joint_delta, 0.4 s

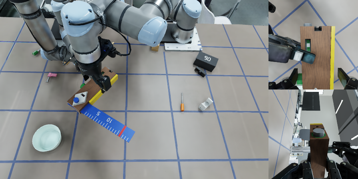R joints 85 -50 140 -272 -52 -91, 507 -120 224, 84 54 1, -3 2 100, 31. L joints -122 -123 -63 -83 90 186, 545 -125 241, 1 -3 -100, 60 80 -1, 88. Camera 891 -2 803, -51 5 -86, 1 100 5

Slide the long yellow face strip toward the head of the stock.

R500500500500500500469 L500497492509500500499
